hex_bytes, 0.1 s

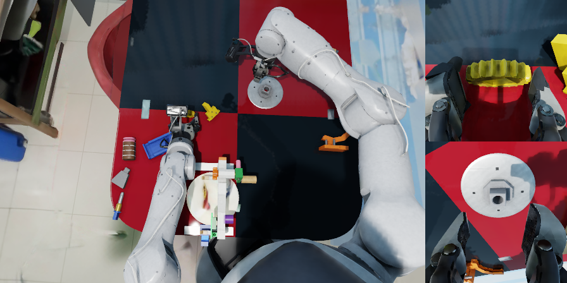R 162 874 446, -1 100 1, 42 0 91, 57. L -102 961 323, 2 50 87, 100 -1 -2, 64. Camera 994, 0 97 22, 100 0 0

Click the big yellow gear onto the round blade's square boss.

7A67FF8957FF80880090C800800800800800800CE4
